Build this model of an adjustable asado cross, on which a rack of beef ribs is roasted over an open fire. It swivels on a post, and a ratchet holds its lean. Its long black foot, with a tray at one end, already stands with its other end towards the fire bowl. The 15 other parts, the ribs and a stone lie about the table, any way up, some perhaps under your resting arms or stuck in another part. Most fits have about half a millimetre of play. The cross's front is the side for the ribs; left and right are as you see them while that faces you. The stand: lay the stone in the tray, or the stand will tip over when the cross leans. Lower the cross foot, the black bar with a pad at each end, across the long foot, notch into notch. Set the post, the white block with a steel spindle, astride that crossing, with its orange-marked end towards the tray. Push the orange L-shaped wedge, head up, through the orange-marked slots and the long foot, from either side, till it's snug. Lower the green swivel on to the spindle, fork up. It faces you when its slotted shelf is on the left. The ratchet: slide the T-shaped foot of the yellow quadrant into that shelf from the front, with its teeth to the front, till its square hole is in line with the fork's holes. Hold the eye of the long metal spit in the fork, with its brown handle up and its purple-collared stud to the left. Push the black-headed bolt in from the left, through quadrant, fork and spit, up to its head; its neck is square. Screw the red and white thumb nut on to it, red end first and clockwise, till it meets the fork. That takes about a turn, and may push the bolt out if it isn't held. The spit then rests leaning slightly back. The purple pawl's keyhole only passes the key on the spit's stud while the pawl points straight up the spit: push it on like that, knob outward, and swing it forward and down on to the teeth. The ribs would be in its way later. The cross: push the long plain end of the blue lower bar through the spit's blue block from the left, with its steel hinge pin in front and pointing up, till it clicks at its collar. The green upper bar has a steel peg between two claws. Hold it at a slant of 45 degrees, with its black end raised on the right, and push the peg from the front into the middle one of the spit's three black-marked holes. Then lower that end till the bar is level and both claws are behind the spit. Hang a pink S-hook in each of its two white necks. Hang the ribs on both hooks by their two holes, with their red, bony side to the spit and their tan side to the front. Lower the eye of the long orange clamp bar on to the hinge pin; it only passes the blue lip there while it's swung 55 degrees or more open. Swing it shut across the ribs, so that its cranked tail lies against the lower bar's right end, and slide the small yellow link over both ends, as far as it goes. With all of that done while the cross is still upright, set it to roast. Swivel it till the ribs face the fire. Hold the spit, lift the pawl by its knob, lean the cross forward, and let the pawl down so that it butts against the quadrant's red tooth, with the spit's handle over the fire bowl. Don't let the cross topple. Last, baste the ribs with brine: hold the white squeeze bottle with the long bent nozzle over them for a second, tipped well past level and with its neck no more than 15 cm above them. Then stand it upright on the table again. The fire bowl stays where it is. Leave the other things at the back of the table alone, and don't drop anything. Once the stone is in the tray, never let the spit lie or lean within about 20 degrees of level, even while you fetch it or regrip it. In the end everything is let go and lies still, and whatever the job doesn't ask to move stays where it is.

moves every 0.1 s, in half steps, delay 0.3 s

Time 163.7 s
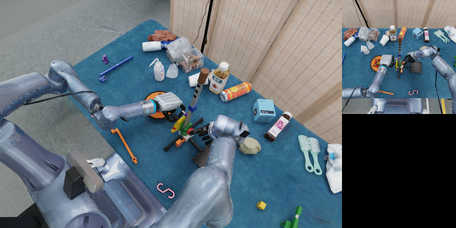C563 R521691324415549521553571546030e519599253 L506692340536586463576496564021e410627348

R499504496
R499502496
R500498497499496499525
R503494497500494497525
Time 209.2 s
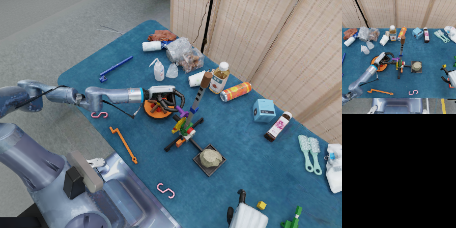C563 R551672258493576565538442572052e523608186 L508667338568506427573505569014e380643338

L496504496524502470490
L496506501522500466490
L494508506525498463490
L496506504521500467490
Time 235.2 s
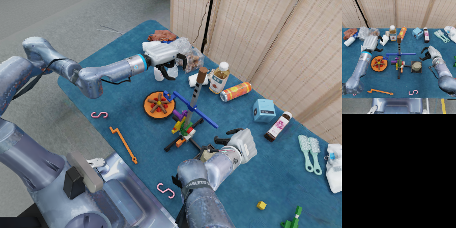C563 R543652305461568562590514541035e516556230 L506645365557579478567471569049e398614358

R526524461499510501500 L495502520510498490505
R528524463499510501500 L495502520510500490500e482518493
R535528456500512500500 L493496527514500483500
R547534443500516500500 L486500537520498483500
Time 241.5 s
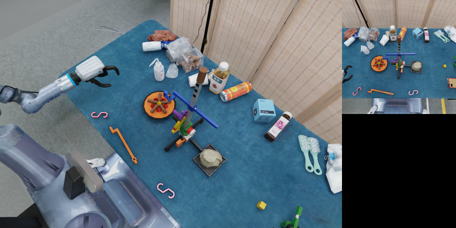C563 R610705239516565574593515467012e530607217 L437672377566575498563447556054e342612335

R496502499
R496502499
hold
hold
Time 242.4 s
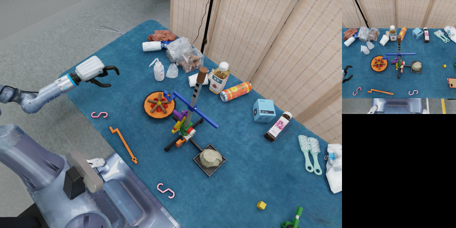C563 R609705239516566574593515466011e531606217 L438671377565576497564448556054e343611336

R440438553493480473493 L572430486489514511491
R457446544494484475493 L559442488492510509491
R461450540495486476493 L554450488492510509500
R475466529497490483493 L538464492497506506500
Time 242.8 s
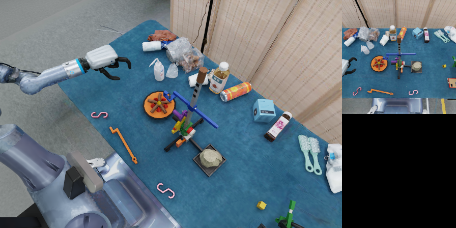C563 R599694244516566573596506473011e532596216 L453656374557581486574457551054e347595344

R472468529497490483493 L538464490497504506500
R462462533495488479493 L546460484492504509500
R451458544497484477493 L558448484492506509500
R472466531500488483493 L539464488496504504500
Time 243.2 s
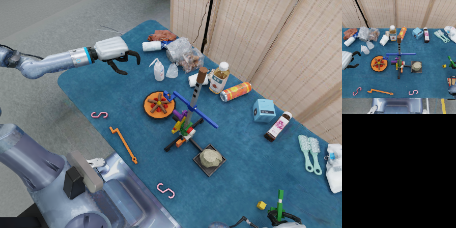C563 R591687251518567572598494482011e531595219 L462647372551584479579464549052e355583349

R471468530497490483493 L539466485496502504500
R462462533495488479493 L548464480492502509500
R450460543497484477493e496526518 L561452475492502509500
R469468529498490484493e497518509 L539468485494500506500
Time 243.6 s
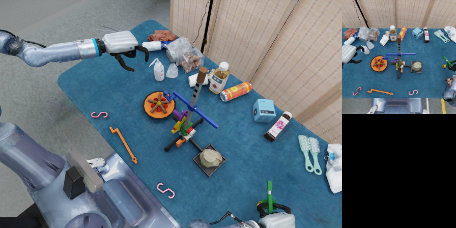C563 R582681257519567572598482491011e531597222 L471640370546585474582471549052e364572350

R468468530500490486493 L541468481494498506500
R459462533497488480493 L546468478492496509500
R448458544497484477493 L560454470490498507500
R466468532500490483493 L541470478492498506500
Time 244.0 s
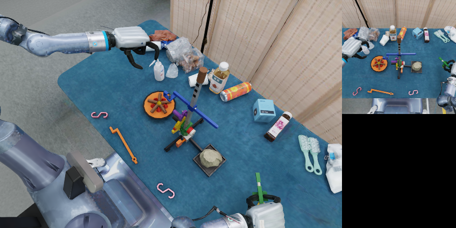C563 R573676263520568571596472500011e530602226 L479633366541586470584478550052e375561349

R468468530500490483493 L544472475492496506495
R459464536497488480493 L551472471490492510495
R448458544497484477493 L565458460487490507500
R468470530500490486493e496526493 L543472470490494504500
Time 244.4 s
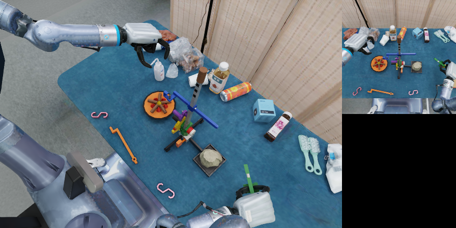C563 R564671269522567571592461509011e529606231 L488627362536587466583486553051e385552344

R472470526503490486493 L541476470490492504500
R468468530500488480493 L549474470489488509500
R462458536507488479493 L563464455486488509500
R476472522504492487493 L541478467489492506500
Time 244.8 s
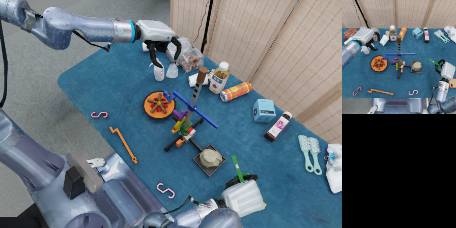C563 R556666275523569569585452519011e527612232 L497622357533587463581494559048e395546338

R480474520504492487493 L539482468489492506495
R475472526500488480493e490524490 L548476471490488510495
R465466533500486477493e489526494 L563468453486488509500
R479476521501492487493 L541482464489492506500
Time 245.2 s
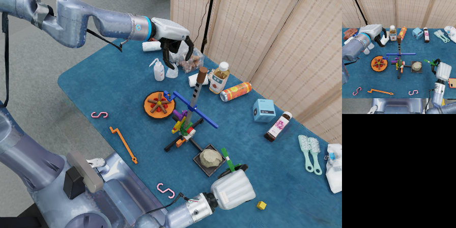C563 R549661281525567570578443527011e526621222 L506616352530587460577503564047e405544333

R475474529500490483493 L532506467492494506500
R464466537495484473493e493512510 L536518466494494506500
R469470531501486479493e493514496 L532514464496498504500
R472472531501486479493 L514506483
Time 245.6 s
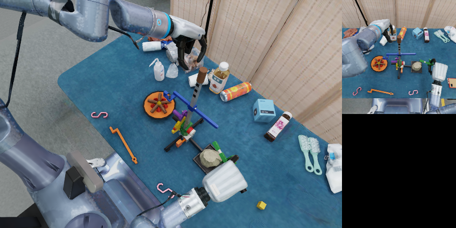C563 R543657286527565571568435534011e524625221 L516612346528585457572511569043e416546330

R467468540497482472493 L503500497
R473472530500486480493e499504496 L501500496
R476472530498486479493e500504483 L501500496
R471468536497482472493 L501500496
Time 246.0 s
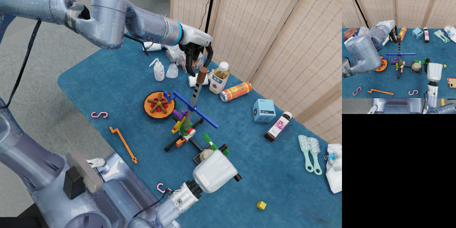C563 R536652293529563572552427543011e523627223 L520614342527585455570514570043e422549328

R462462547497476466493
R462462547497478466493
R465464547495478465493e508484494
R465464547495476465493e513480487
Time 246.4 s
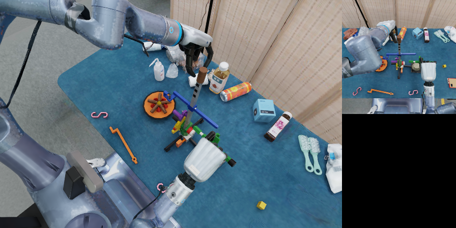C563 R530647300531561573533421552011e523626223 L520614342527585455570514570043e422549328

R469466543495478468493
R468464544497478466493
R467464546495478465493
R468464544495478465493
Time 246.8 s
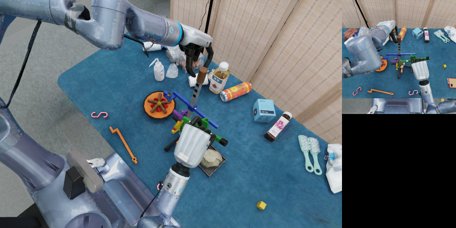C563 R522641310532557576506419559011e525622225 L520614342527585455570514570043e422549328

R481474529498486479493
R485478524498488482493
R483478526497488480493
R483476526500488480493
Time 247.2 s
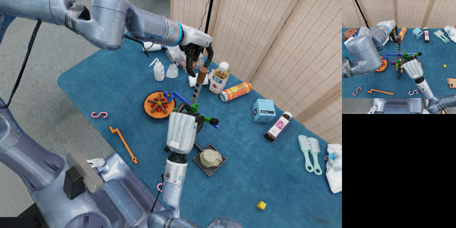C563 R515636318532553578480423561011e527614230 L520614342527585455570514570043e422549328

R487480519501490484493
R495484517500492489493
R500486517501494490493
R503488517501496490493
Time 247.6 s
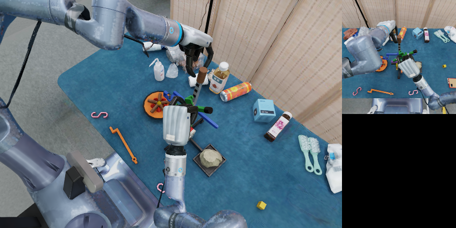C563 R511633323532552579467428561011e528609233 L520614342527585455570514570043e422549328

R503488517500496492493
R503488517501496493493
R504486516501496493493
R503488511501496493493
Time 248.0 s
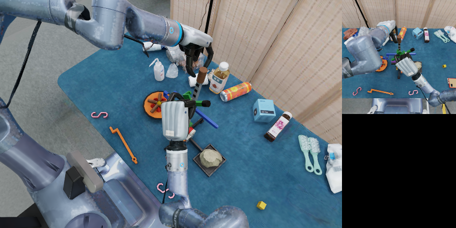C563 R511632326532551580460431560011e528606235 L520614342527585455570514570043e422549328

R503488506
R503492503
R501492501
R501492501
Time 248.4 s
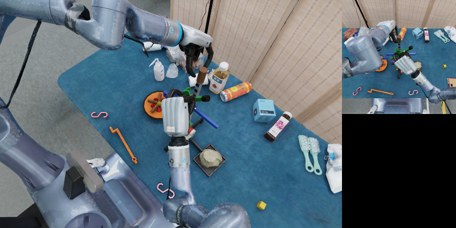C563 R511631328531550580456433559011e528603236 L520614342527585455570514570043e422549328

R501492501
R503494500
R501496501
R500498500
hold
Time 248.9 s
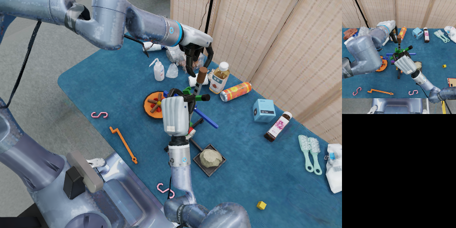C563 R511631328532550581455433559011e528603236 L520614342527585455570514570043e422549328

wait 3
L503508494
L506516491
L503516491
L503514494
L504512496
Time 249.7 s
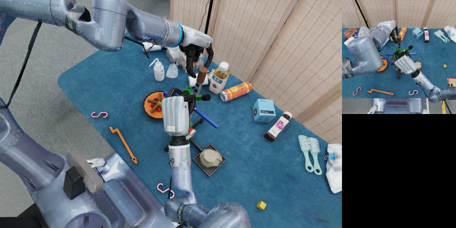C563 R511630328532549581455432559011e528603236 L520615341527585455570514570043e423549328

L504514493
L503512494
L503512497500500500483
L504510501500500500483
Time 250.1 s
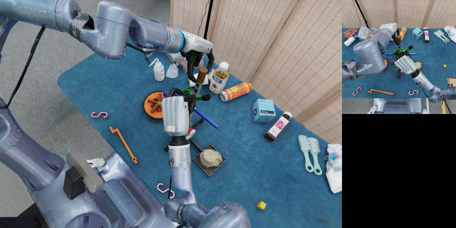C563 R511630328532549581455432559011e528603236 L521618339527585455570515570043e424550327

L503506503500500500470
L500502503500500500477
L499500504500500500482
L499500504500500500482
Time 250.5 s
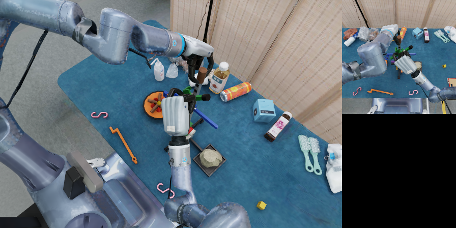C563 R511630328532549581455432559011e528603236 L522620338527585455570515570024e425550327

L499500504500498500482
hold
hold
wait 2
R506502508501502499493
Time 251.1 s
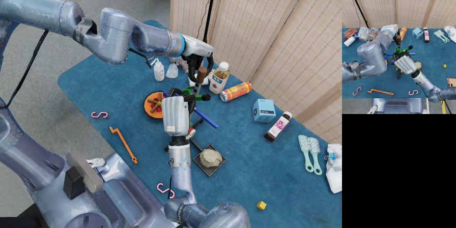C563 R511630328532549581455432559011e528603236 L522620339527585455570515570023e425550327

R511504514
R511504514
R509502511
R506502511
R507502510
R507502510
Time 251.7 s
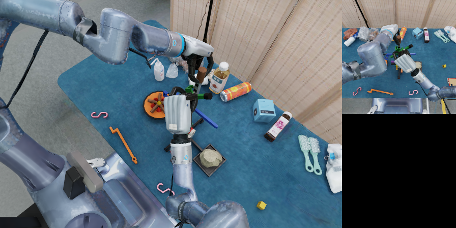C563 R513631330533549581456432558011e527604237 L522620339527585455570515570023e425550327

R509500511
R510502510
R510502510
R513500510
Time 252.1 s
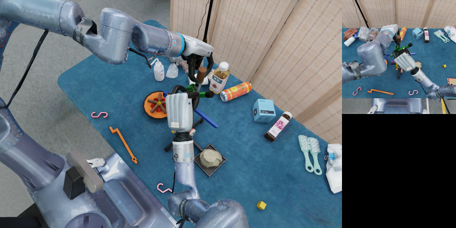C563 R514631332532549581455432558011e527604237 L522620339527585455570515570023e425550327

R511500511
R507500507
R506500503
R504498501
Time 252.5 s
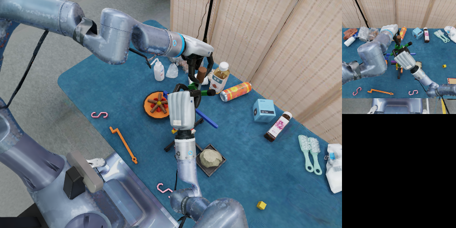C563 R516632334532549581455432558011e527604238 L522620339527585455570515570023e425550327

R501498501
R496498496
R493496490
R490496487
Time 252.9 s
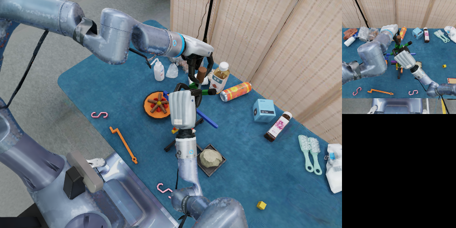C563 R516632334532549581455432558011e527604238 L522620339527585455570515570023e425550327

R490496487
R493498490
R493498490
R493498490
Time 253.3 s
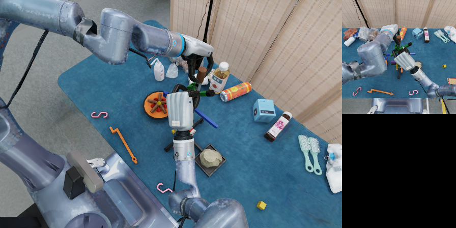C563 R514631332533549581455432559011e527604238 L522620339527585455570515570023e425550327

R491498492
R497500494
hold
hold
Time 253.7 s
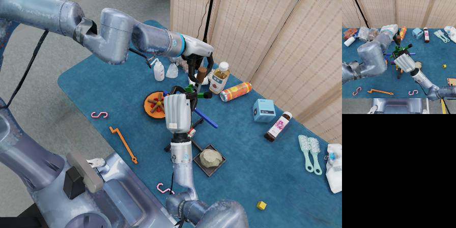C563 R513631331533549581455432559011e527604237 L522620339527585455570515570023e425550327

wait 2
R504500504
R506500508
R509500511
R507502510
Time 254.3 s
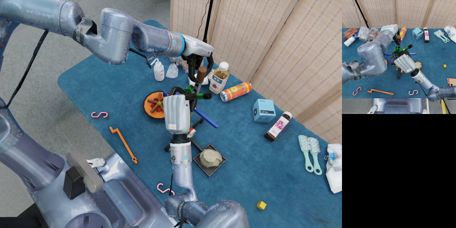C563 R512631330533549581455432558011e527604237 L522620339527585455570515570023e425550327

R507502510
R507502510
R509502511
R510500510
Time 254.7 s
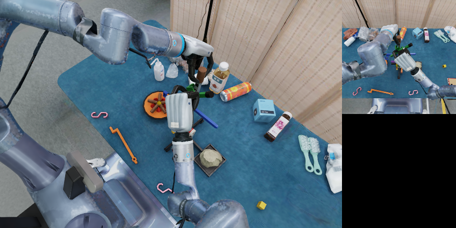C563 R514631332532549581455432558011e527604237 L522620339527585455570515570023e425550327

R510500510
R510500510
R507500507
R504500504
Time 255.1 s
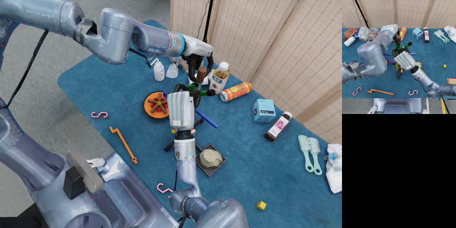C563 R515632333532549581455432558011e527604238 L522620339527585455570515570023e425550327

hold
hold
hold
R496498496
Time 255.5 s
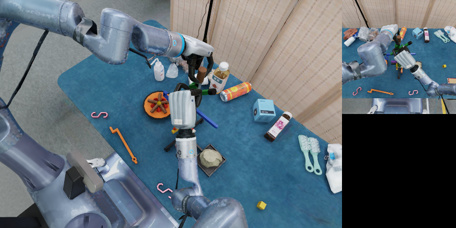C563 R516632334532549581455432558011e527604238 L522620339527585455570515570023e425550327

R491496492
R491496492
R493498490
R491496489
R491496492
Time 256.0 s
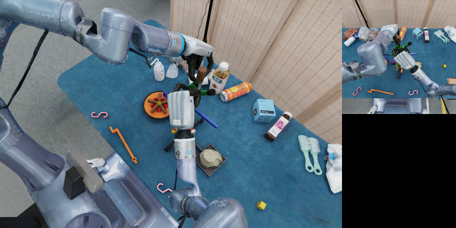C563 R515632333533549581455432559011e527604238 L522620339527585455570515570023e425550327

R491496492
R490498487
R490500487
R494500494
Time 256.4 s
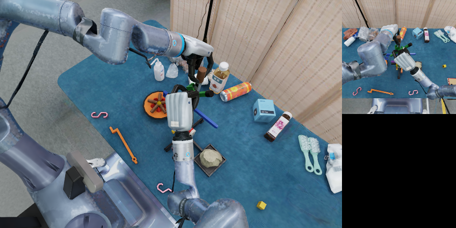C563 R514631332533549581455432559011e527604238 L522620339527585455570515570023e425550327

hold
hold
hold
R500500503
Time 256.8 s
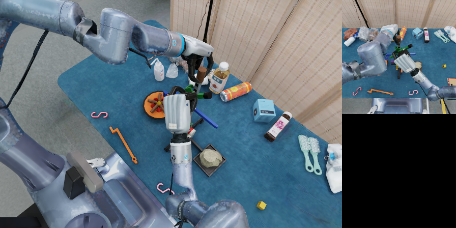C563 R513631331533549581456432559011e527604237 L522620339527585455570515570023e425550327

R503502506
R506504508
R506504511
R506502511
R506502508
R507502510
R507502510
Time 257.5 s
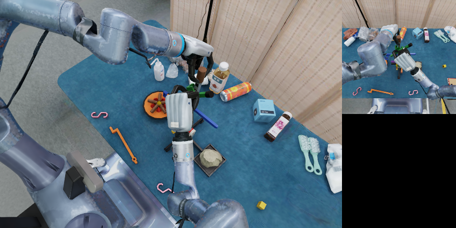C563 R514631332533549581455432559011e527604237 L522620339527585455570515570023e425550327

R509502508
R509502508
R504500507
R501500504
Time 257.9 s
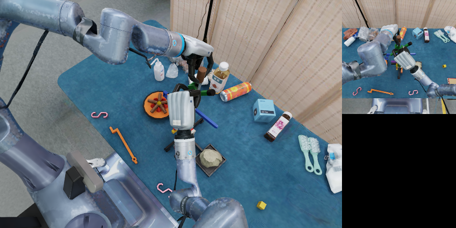C563 R515632334533549581455432559011e527604238 L522620339527585455570515570023e425550327

hold
hold
hold
R503500500509502506493
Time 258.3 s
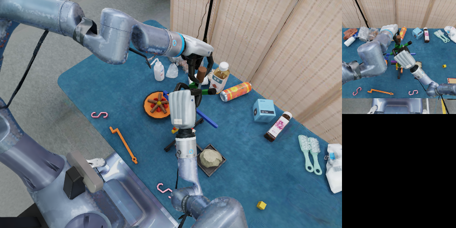C563 R516632334532549581455432558011e526605238 L522620339527585455570515570023e425550327

R503498497516504513493
R503498497521504521493
R503498497524504527493
R503498497527506527493
R503498497527508527493
R503498497523506522493
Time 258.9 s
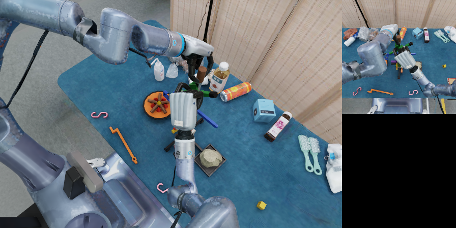C563 R516632334529543586464422551011e524613240 L522620339528585455570514570023e425550327

R503498497520506520493
R503498497519506518493
R503498497520506520493
R503498497519504518493
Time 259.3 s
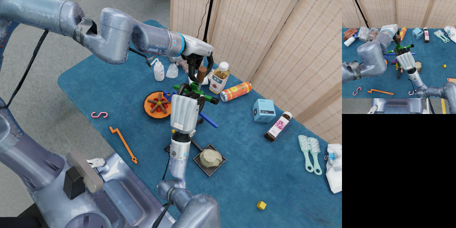C563 R516631335526532591480410538011e518625242 L522620339528585455570514570023e425550327

R503500497519504518493
R503498500519506518493
R503498500517506520493
R503500497517506520493
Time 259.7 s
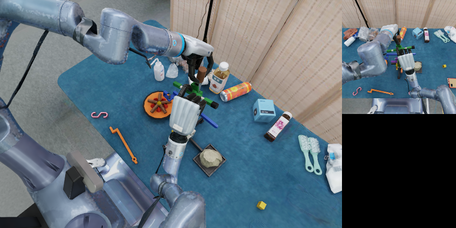C563 R516631334524524594493404526011e511633244 L522620339527585455570514570023e425550327

R503500497519506518493
R504500499511504511493
hold
hold
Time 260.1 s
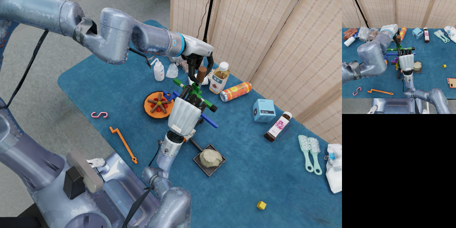C563 R516631334524515596506401514011e503638247 L522620339527585455570514570023e425550327

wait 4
L500500500500500500514
L500500500500500500513
L500500500500500500511
hold
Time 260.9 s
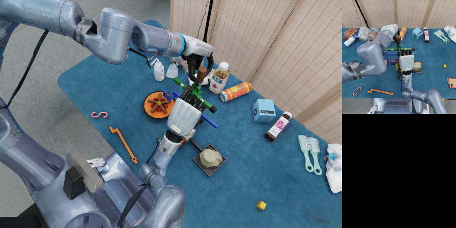C563 R516631334525513596510401511011e500640249 L522620339527585455570515570023e425550327

hold
hold
L496496501500500500522
L493490502500500500522
R494498500499498499514 L485468519501500499514
